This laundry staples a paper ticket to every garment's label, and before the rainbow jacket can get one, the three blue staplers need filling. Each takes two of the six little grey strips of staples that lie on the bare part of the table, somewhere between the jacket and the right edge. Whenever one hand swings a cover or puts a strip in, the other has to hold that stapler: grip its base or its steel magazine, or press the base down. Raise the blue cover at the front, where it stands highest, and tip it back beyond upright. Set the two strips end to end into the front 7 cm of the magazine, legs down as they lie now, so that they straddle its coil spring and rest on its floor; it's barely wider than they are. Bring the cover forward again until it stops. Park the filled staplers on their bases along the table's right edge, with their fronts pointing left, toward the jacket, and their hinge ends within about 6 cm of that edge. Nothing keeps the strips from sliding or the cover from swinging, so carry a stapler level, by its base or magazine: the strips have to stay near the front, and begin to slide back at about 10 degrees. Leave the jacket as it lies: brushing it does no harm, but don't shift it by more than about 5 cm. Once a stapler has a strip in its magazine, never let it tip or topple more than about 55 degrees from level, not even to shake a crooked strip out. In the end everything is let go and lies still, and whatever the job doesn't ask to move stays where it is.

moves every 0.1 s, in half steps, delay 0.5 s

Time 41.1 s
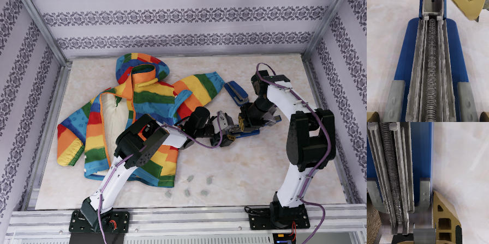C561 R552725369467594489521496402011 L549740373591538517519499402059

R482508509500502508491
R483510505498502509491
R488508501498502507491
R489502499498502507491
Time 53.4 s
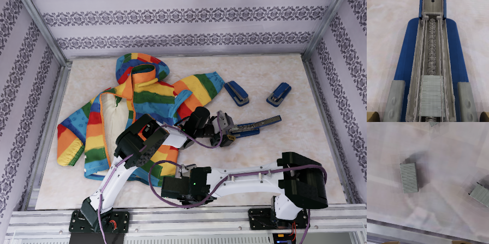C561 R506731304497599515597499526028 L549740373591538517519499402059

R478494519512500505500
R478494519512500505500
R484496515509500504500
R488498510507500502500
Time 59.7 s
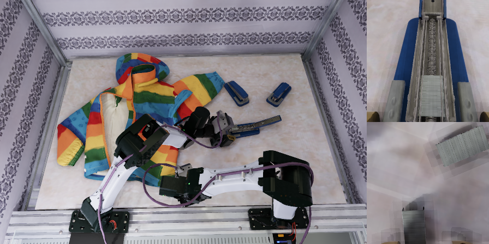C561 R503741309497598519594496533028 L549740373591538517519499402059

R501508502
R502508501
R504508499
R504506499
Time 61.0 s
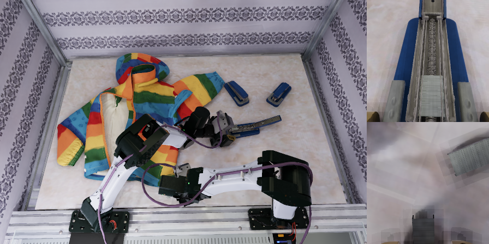C561 R502741310495598520594498534012 L549740373591538517519499402059

R501504498
R501504498
R504476499500504500491
R506448498500506500491
R520418503496522499491
R534388509494538500491
R547370518493550504491
R562368522492556502491
R576380526491558498491
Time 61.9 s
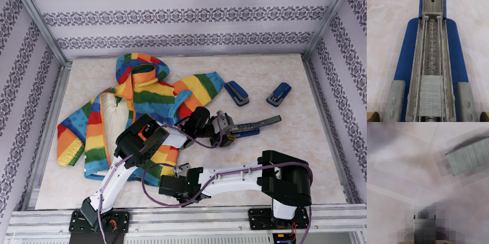C561 R503741310496598520594497534010 L549740373591538517519499402059

R585390530489560497491
R591400536489560497491
R592404538489558499491
R588414539490554501491
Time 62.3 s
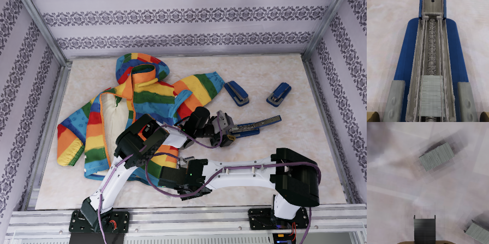C561 R506727313498598518599499517010 L549740373591538517519499402059

R582424539490550501491
R566438527492540502491
R562446528492538502491
R563448532493538504491
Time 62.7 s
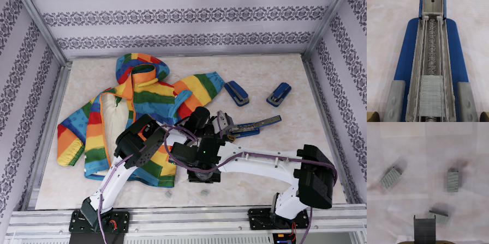C561 R517715322503599513599498487010 L549740373591538517519499402059

R556448528495534505491
R558454535495536505491
R557458538496536507491
R547462532496530507491
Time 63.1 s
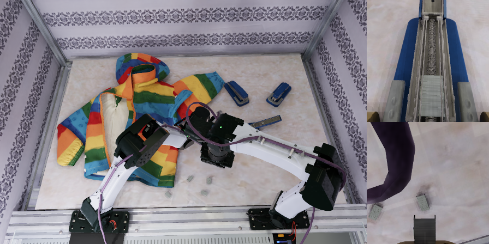C561 R527710330507600507593496464010 L549740373591538517519499402059

R549472540495532505491
R546482543493534504491
R538486537493528504491
R539496543493532504491
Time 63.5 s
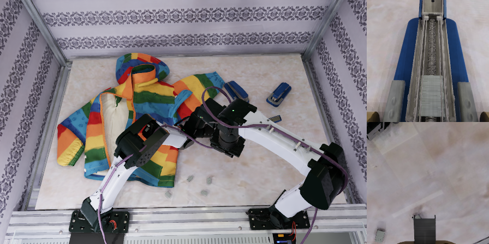C561 R535707339505600503584497446010 L549740373591538517519499402059

R537498548493534506491
R529498544496530507491
R527506552498534507491
R521512559500536508491
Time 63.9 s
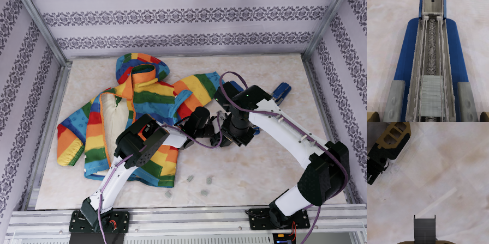C561 R544706348503600501572498430010 L549740373591538517519499402059

R514510556502534508491
R514520563505538509491
R510526566505542509491
R505520561505538509491
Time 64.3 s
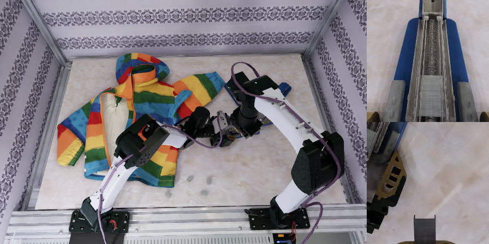C561 R551709355503600496560495420010 L549740373591538517519499402059

R500524558505538509491
R495522549507534509491
R492520546507532509491
R493518541507530509491
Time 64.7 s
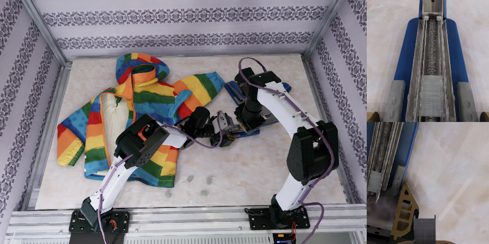C561 R555715363499600493545494411010 L549740373591538517519499402059

R494510531504524507491
R491508521504518505491
R491508513503512503491
R490510507501510504491
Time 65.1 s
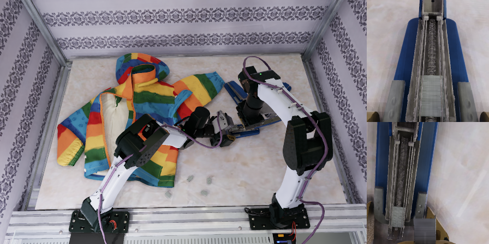C561 R556722370496600494531495405010 L549740373591538517519499402059

R490514503499508502491
R491518496498508501491
R490520494496508501491
R492516494496508501491
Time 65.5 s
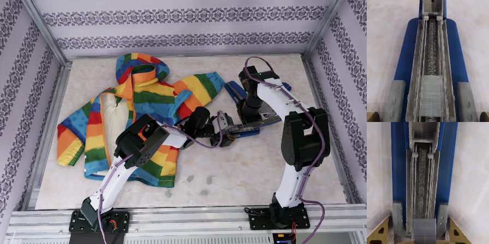C561 R556725374494600496524498403010 L549740373591538517519499402059

R495510495498506501491
R495504495
R494502493
R494498493
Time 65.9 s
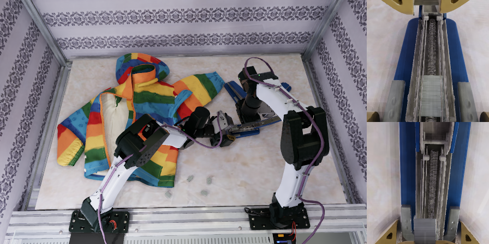C561 R555727375494600497522499402010 L549740373591538517519499402059

R494500493
R496500493
R496498493
R496500493
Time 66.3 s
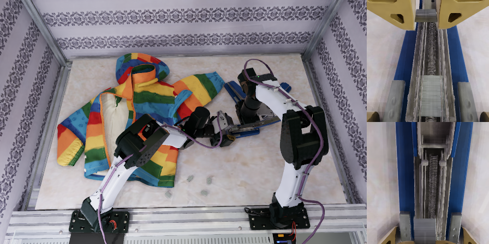C561 R555729375493600498521499402010 L549740373591538517519499402059

R496500493
R498500494
R499498496
R501498496
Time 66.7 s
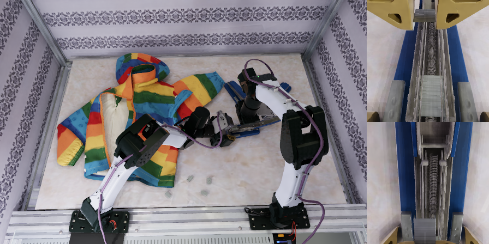C561 R555729375493600498519499402010 L549740373591538517519499402059

R501498496
R501498498
R501498496
R501498498
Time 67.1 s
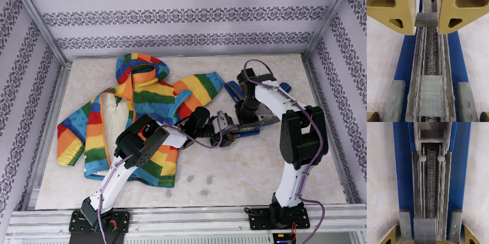C561 R555729375493600497519499402010 L549740373591538517519499402059

hold
hold
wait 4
R498500501
R496504501
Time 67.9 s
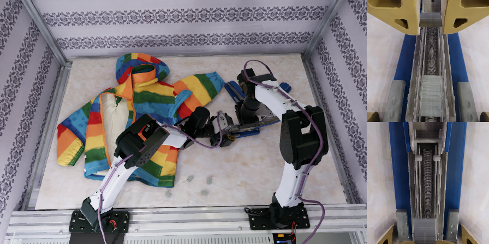C561 R555729374493600496519498402010 L549740373591538517519499402059

R496506499501498502491
R494508500
R496510499
R496512499
R496514501
R497514503
R497514505
R496514507
R496516509
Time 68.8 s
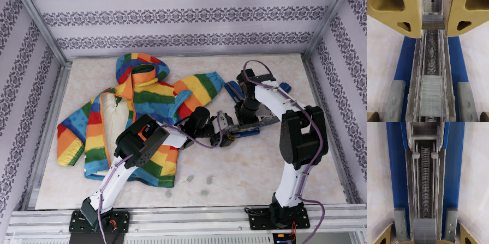C561 R554729373493600496520497402010 L549740373591538517519499402059

R495516512
R495518512
R495518512
R497516511
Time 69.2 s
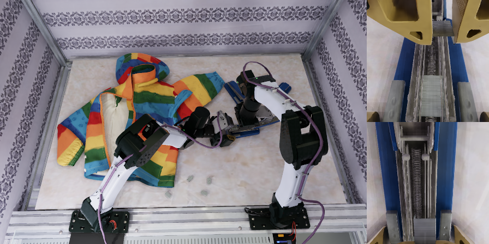C561 R554730372493600494520496402010 L549740373591538517519499402059

R496516509
R496514509
R496514509
R497512511
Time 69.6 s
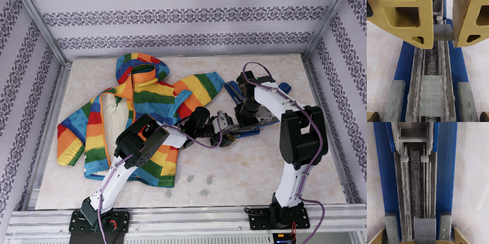C561 R554731373493600495520496402010 L549740373591538517519499402059

R496510509
R496506507
R497504505
R497502505
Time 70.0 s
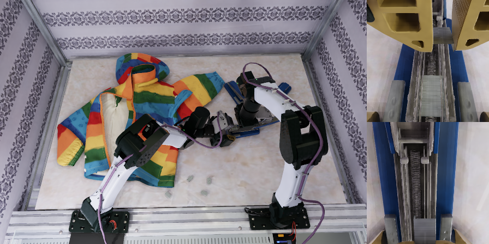C561 R554731373493600495520496402010 L549740373591538517519499402059

R499496502
R500490500
R499490502
R498490507
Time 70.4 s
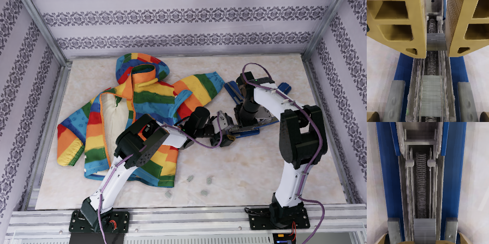C561 R554732373493600496520497402010 L549740373591538517519499402059

R496490509
R497490511
R496490516
R495490518
R496490516
R496486516
R497488511
R498492507
R499496502
R500498500
hold
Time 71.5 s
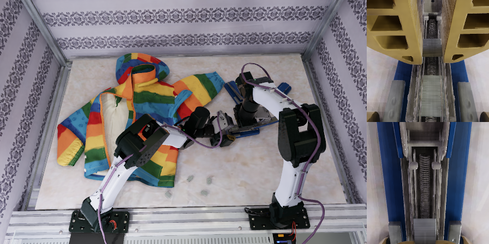C561 R554733374493600495520496402010 L549740373591538517519499402059

hold
hold
hold
hold
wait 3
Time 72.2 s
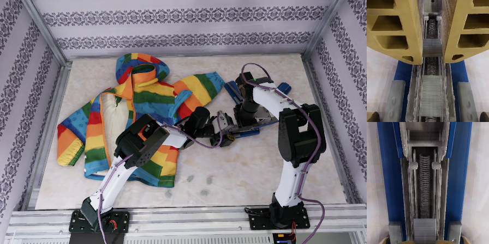C561 R554733374493600495520496402010 L549740373591538517519499402059

R499498498502498499514
R499498498502498499511
R499498498502498499508
R500494500
R504492499
R504492499
R503492497
R503492497
R506464498
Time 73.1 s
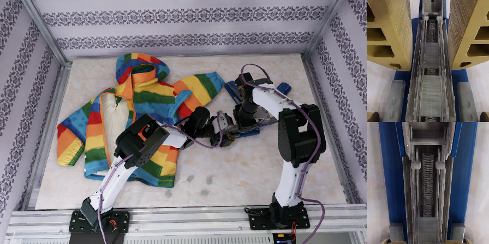C561 R553734374493600496520498402021 L549740373591538517519499402059

R508436500
R513408502516502504540
R517386508531504508540
R522374504543506511524
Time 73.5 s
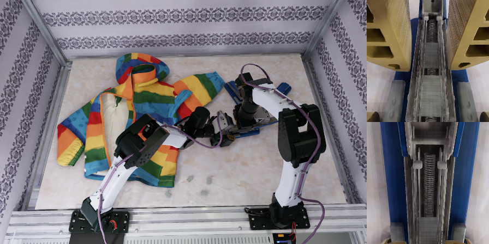C561 R553734374493600496521497402021 L549740373591538517519499402059

R528380502547506512500
R540388507547508512500
R545390518551506510500
R566388529548506507500
R583386535544504502500
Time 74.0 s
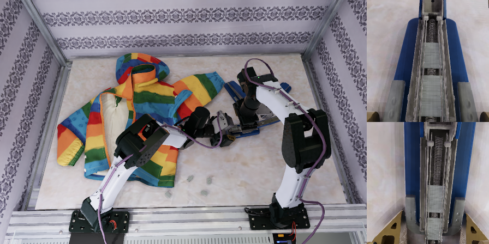C561 R554720375490599508521510403060 L549740373591538517519499402059

R591428536529502498500
R588458537519498493500
R581484529508494491500
R568516526496492495500
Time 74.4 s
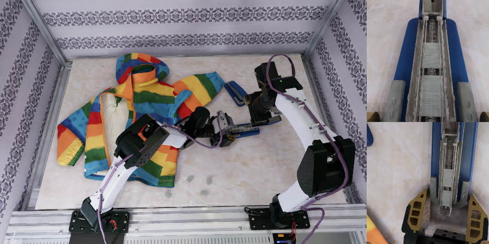C561 R561703374486595529516531406061 L549740373591538517519499402059

R559542525487494498500
R550564521479494498500
R542572517471494502500
R536570517468494503500
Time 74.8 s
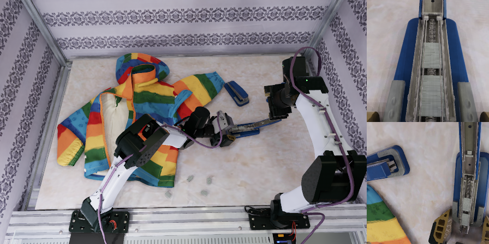C561 R576697377490592538514539409061 L549740373591538517519499402059

R529550515474496503500
R523554508468496505500
R520554503467496507500
R518546503471498506500
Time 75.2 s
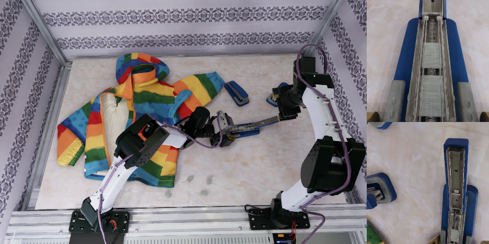C561 R584708379491596526517528405061 L549740373591538517519499402059

R513546496474498512500
R509536493478500517500
R508530498482500518500
R508526498484500517500
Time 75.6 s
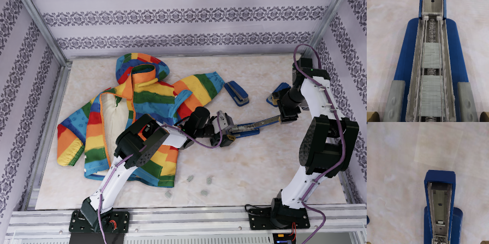C561 R588718381488599510519512403061 L549740373591538517519499402059

R503524497487500518500
R501518498491502519500
R501518498493502521500
R501518498493502521500
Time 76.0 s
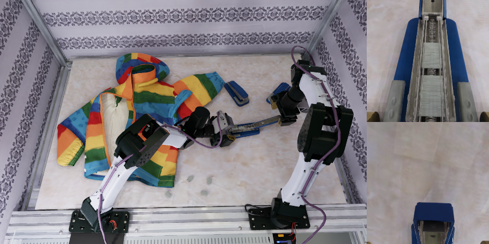C561 R589725381483599498520502402061 L549740373591538517519499402059

R499520498491502521500
R499522498491502521500
R499514498492502517500
R502504499495502512500
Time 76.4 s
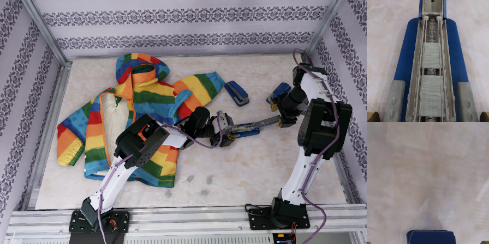C561 R589729381476597495521500402061 L549740373591538517519499402059

R502498499496502507500
R502498499496504507500
R504500499495504505500
R504500499495504505500
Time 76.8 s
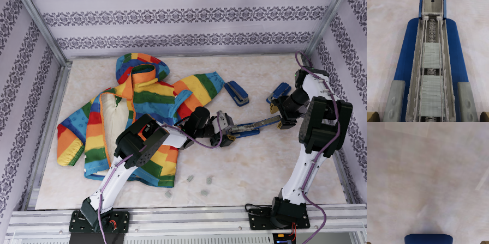C561 R589732380469595492521499402061 L549740373591538517519499402059

R503502497495504505500
R501502496495502504500
R499502496
hold
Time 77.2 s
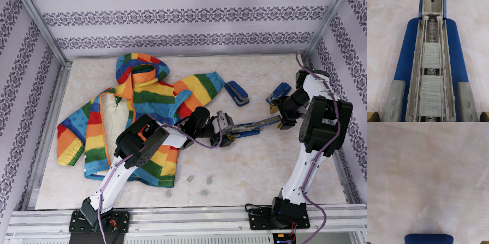C561 R589732381467594493521500402061 L549740373591538517519499402059

hold
hold
R500500500500500500460
R501500502500500500460
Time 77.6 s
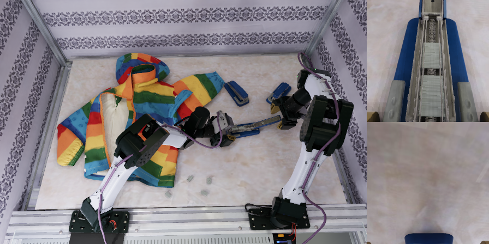C561 R589732380465593491520498402061 L549740373591538517519499402059

R501500502500500500478
hold
hold
hold
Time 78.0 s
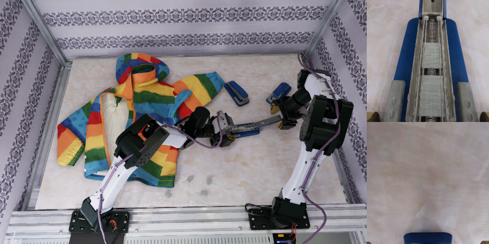C561 R589732380465593491520498402044 L549740373591538517519499402059

R501500504502500499507
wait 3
R490474503
R482448501
R462426496
R448410494
R428408489506500498500
R409402480506498500500 L501502496
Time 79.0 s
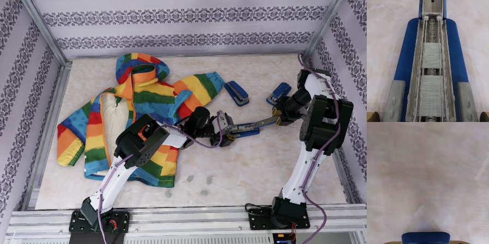C561 R589732380465593490520497402025 L549740373591538517519498402059

R414408477506498507500 L502502493
R398420471505498511500 L504502493
R391438469501498512500 L504502493
R404450471501498512500 L504502491
